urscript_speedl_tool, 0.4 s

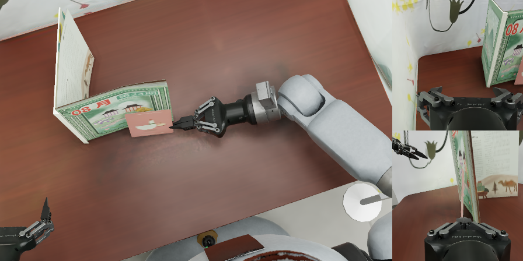R -54 1215 274, -96 23 -15, -12 17 98, 1. L -343 1073 98, -4 57 82, 100 2 4, 102. Camera 1256, 0 98 21, 100 0 0

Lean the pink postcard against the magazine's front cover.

speedl(in_tool([-0.001, -0.001, 0.000, 0.00, 0.00, 0.01]), a=5) # right
rq_move(240) # right
speedl(in_tool([0.000, 0.000, 0.000, 0.00, 0.00, 0.00]), a=5) # left
rq_move(0) # left
